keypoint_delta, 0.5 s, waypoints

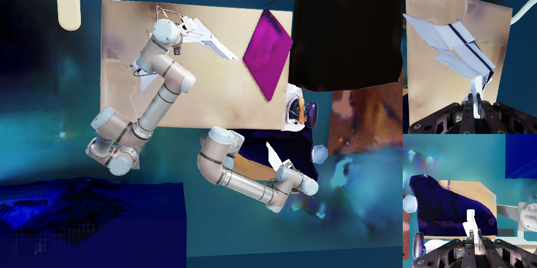R 642 1413 -441, 0 100 0, -100 0 1, 9. L 31 1219 236, 19 98 8, -8 -7 99, 9. Camera 1956, 11 98 -15, 99 -11 0

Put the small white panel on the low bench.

R500500490491500501509500500 L500500500500501492499500509
